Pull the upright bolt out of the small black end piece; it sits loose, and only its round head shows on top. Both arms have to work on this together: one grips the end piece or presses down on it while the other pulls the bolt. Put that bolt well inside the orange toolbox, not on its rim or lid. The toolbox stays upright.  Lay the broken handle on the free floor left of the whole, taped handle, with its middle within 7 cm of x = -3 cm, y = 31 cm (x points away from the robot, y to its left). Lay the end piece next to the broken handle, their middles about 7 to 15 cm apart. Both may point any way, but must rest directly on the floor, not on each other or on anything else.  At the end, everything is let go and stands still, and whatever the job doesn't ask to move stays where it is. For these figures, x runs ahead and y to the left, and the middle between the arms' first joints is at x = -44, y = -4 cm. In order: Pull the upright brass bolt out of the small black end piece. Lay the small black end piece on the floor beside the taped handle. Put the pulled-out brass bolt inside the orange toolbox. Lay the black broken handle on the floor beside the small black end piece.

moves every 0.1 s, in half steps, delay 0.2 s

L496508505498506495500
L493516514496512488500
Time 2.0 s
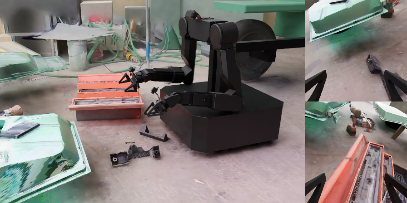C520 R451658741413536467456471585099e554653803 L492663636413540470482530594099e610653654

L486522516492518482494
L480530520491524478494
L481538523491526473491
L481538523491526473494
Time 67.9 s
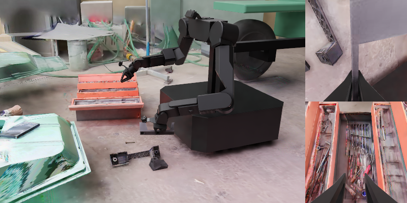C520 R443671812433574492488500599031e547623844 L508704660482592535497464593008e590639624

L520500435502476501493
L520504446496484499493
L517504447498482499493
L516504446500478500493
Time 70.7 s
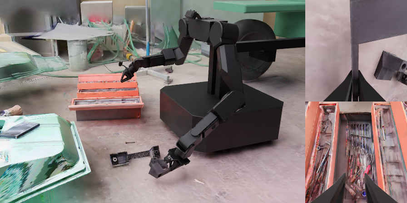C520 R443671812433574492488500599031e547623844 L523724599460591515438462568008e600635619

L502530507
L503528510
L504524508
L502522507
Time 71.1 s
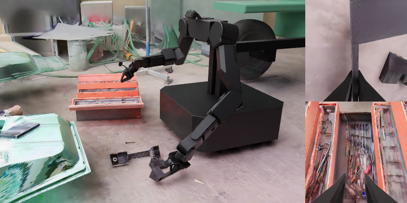C520 R443671812433574492488500599031e547623844 L524727598460591515438462568008e598636619

L500522506
L499520508
L501520509
L503516510501502496533
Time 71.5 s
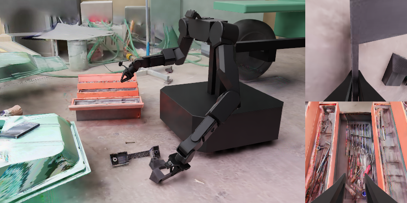C520 R443670812433574492488500599031e547623844 L523729598460591514437462568008e596636619

L503514510501502496533
L501510509501502498525
L503512510501502496506
L503512510
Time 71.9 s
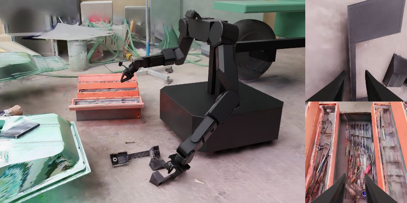C520 R443670812433574492488500599031e547623844 L523730598460591515438462568039e595636619

L503512510
L502512511
L503512510
L502512511
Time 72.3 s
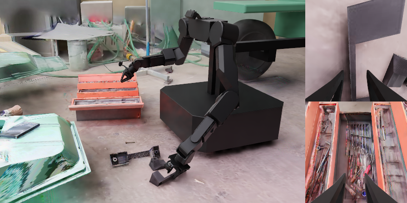C520 R443670812433574492488500599031e547623844 L523730598460591515438462568039e594636619

L503512510
L502512511
L503512510
L502512511
L503512510
L502512511
L502512511
L502512511
L502512511
L502512511
L503510510
L502506505
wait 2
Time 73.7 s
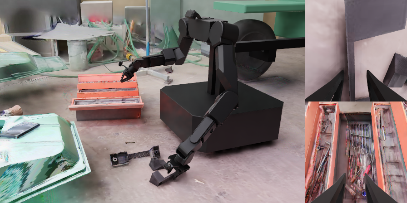C520 R443670812433574492488500599031e547623844 L523731599462591516438462568039e594637620

L510484497
L515464493
L519438490
L526424475496500505500
L524410470495500507500
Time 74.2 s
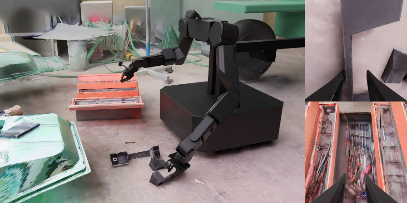C520 R443671812433574492488500599031e547623844 L526727601464592517437463568039e599635619

L516404478498502506500
L512400479498504506500
L513398475497502508500
L513416477498502506500
